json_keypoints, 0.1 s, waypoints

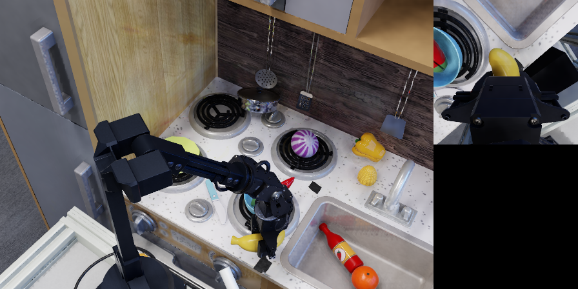R 205 -103 58, -1 1 -100, -66 -75 0, 32. Camera -228 -323 874, 52 38 -76, 59 -81 0
{"arm": {"points": [205.2, -103.6, 178.0, 221.8, -83.1, 58.1, 187.3, -122.2, 58.0]}}

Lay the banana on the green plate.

{"arm": {"points": [208.3, -92.4, 188.0, 216.3, -85.2, 68.1, 203.0, -100.1, 68.0]}}
